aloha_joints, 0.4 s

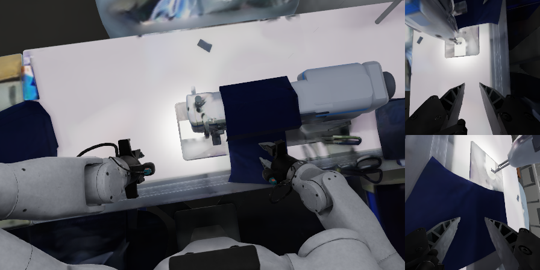R joints 46 48 -93 -117 -41 -3 26, 264 -192 28, 56 40 -73, 79 1 61, 47. L joints 136 58 -95 -139 -67 12 12, 268 148 156, 25 -26 -93, -97 0 -26, 28. Camera 148 3 1108, 18 -3 -98, -14 -99 0
[2.366, 1.011, -1.654, -2.421, -1.165, 0.209, 0.212, 0.34, 0.809, 0.841, -1.619, -2.034, -0.720, -0.044, 0.449, 0.57]

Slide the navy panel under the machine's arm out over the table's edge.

[2.366, 1.011, -1.654, -2.421, -1.165, 0.209, 0.211, 0.35, 0.821, 0.848, -1.631, -2.017, -0.725, -0.051, 0.442, 0.55]
